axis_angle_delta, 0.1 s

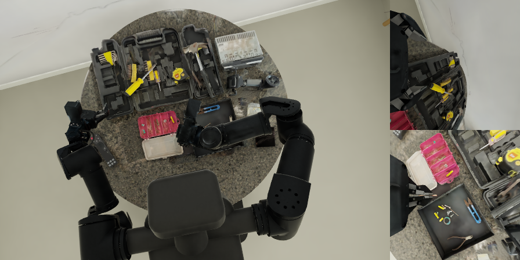R 261 -25 97, -1 1 -100, -42 -91 -1, 2. L 460 324 144, 77 -24 -59, -28 -96 2, 107. Camera 194 -41 1270, 7 -2 -100, -18 -98 0

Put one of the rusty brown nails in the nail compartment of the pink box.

right position: 1.9 3.4 0.1; rotation: 0.19 -0.16 0.97 6.3; gripper: 0.0
